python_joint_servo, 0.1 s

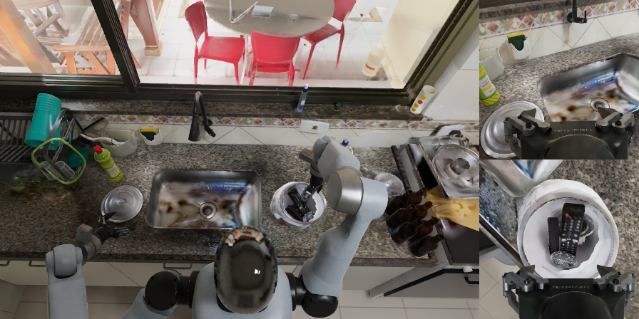R joints -92 -83 26 100 102 -35 -58, 386 -289 377, -17 -1 -99, 72 -69 -12, 102. L joints 142 -54 -114 -122 -52 35 52, 301 461 373, 76 -30 -58, -38 -92 -3, 102. Camera -157 19 1479, 56 -1 -83, 1 -100 2
right.servo_j([-1.611, -1.451, 0.458, 1.747, 1.781, -0.603, -1.008])
right.gripper.move(0.102)
left.servo_j([2.478, -0.934, -1.995, -2.135, -0.904, 0.604, 0.910])
left.gripper.move(0.102)

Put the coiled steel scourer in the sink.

right.servo_j([-1.630, -1.434, 0.450, 1.805, 1.823, -0.587, -0.901])
right.gripper.move(0.072)
